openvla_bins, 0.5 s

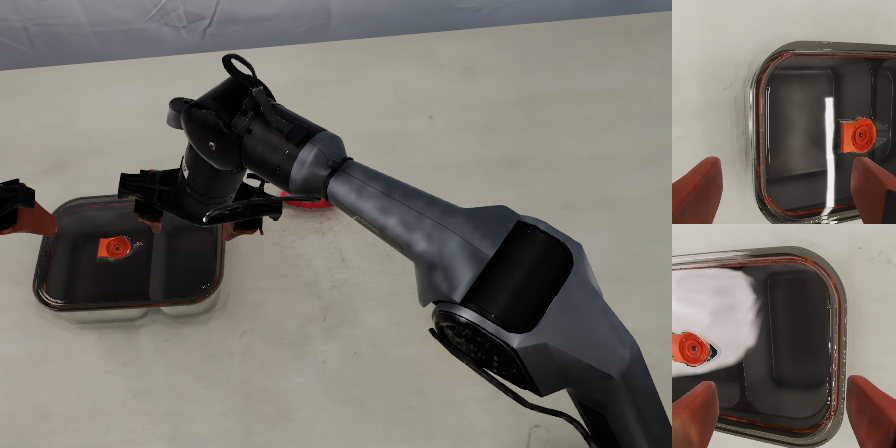R -160 0 686, -34 39 86, 94 14 31, 70. L -357 6 681, 31 27 91, 94 -19 -27, 70. Camera 729, 0 -50 -87

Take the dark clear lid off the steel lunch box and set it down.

134 142 156 127 128 125 179 133 145 155 122 127 126 179
